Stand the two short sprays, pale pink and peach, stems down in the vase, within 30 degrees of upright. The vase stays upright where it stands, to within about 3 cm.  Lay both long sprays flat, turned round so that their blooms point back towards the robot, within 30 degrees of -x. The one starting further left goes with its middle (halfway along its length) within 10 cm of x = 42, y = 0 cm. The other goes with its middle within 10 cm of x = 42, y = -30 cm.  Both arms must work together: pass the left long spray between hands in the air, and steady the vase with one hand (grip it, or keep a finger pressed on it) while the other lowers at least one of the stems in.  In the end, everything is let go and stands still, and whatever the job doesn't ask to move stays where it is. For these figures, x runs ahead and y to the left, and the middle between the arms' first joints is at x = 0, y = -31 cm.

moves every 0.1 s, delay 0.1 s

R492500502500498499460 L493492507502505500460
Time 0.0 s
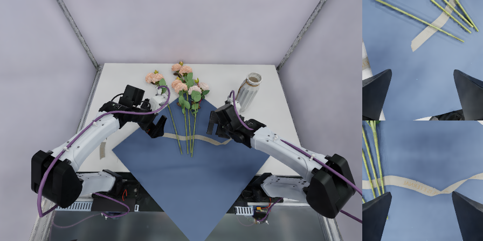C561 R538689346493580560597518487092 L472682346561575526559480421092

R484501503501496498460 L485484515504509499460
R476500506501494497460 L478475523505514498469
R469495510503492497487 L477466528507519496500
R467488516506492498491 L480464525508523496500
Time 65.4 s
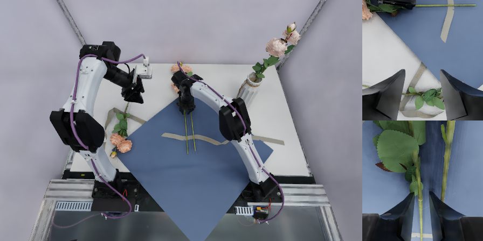C561 R500710384494597522600506503014 L460657368573569498503495400051

R501499498499500499495
R501499498499500499495
R501499498499500499495
R501490496501500500495
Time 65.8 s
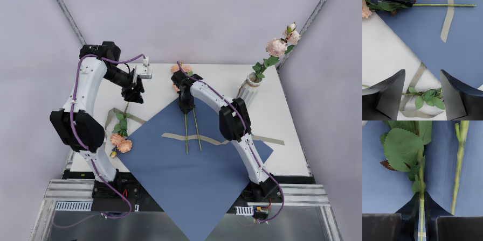C561 R500709384494597523600506503006 L460657368573569498503495400051

R501479494502500500495
R502462491504500500495
R502445488506501500495
R503429486509501501495
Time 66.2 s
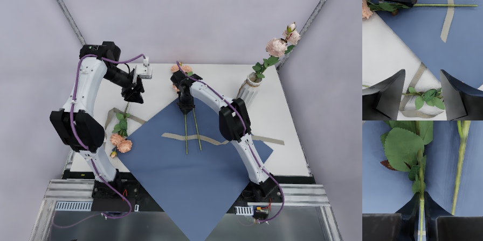C561 R500707382494597522600505504006 L460657368573569498503495400051

R503420487511501501495
R504437492509501501495
R505458496506502501495
R506479498503502500495
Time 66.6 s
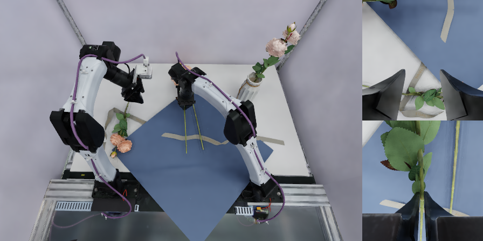C561 R498690379493595530600506505006 L460657368573569498503495400051

R507489498
R506489499
R505489500
R505489501
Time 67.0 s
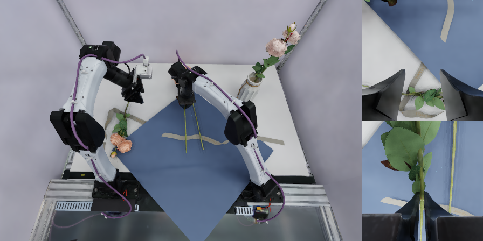C561 R499689378493595530600506504006 L460657368573568498503494400051

R505489501
R505489501
R505489501
R505489501
R505489501
R505489501
R505489501
R505489501
R504489501
R504489500
R503491500
R502494500
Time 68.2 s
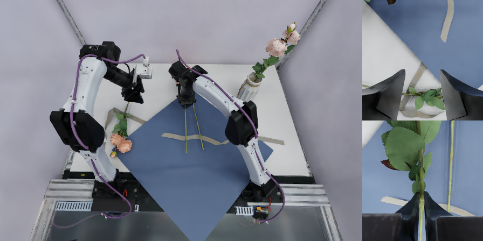C561 R499687378494595531600505504006 L460657368573568498503494400051

R502497500
R501498500
R501498500
R501498500
R502497500
R502498500
R508485500505499500496
R515473500510498500496
R525453500518497500496
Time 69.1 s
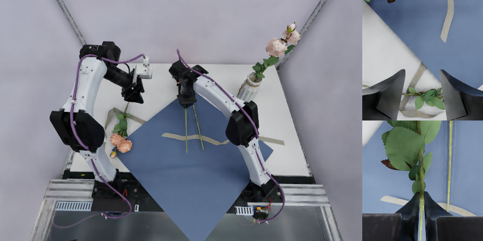C561 R501686377495595531600505504006 L460657368573568498503494400051

R530436505527495502496
R531427509532494502496
R532426513534493502496
R531430517534493501496
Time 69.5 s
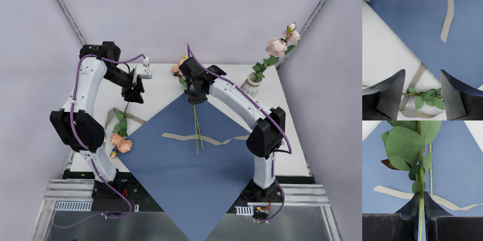C561 R510668373492587549600504509006 L460657368573568498503494400051

R533436517532494499496
R534438517531494498496
R533435516532494498496
R533433515532494498496
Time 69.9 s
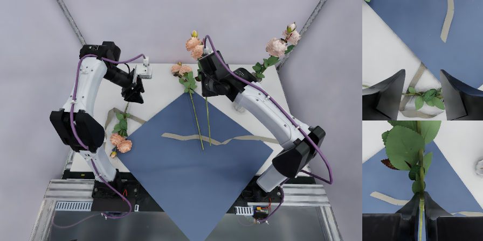C561 R522647372488569572599502515006 L460657368573568498503494400051

R532430514533494498496
R531429514533493499496
R531430514533493498496
R529430513532492498496
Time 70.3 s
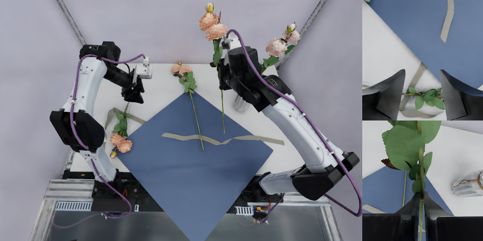C561 R534627371485545588598497519006 L460657368573568498503494400051

R526429512532491498496
R523428511532490498496
R522428510533489498496
R522428512533488498496
